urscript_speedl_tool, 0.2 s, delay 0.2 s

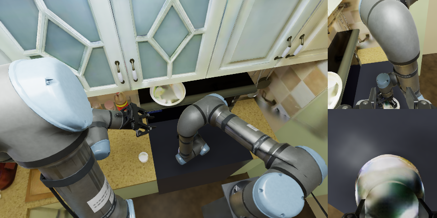R 187 1411 517, 0 100 -1, 67 1 74, 72. L -52 755 402, 78 58 25, 18 17 -97, 45. Camera 1561, 0 85 53, 100 0 0

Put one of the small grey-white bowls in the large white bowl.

speedl(in_tool([0.000, 0.000, -0.010, 0.00, 0.00, 0.00]), a=5) # right
rq_move(162) # right
speedl(in_tool([0.000, 0.000, 0.000, 0.00, 0.00, 0.00]), a=5) # left
rq_move(124) # left
